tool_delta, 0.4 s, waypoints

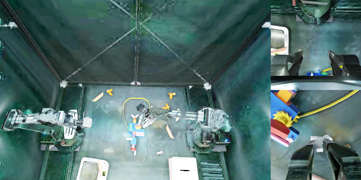R 118 1123 307, 1 100 0, 74 0 67, 10. L -315 954 230, 9 100 1, -1 -1 100, 51. Camera 1231, 2 90 44, 100 -2 0

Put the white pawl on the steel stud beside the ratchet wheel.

R491447460500500441490 L500500500500500500501
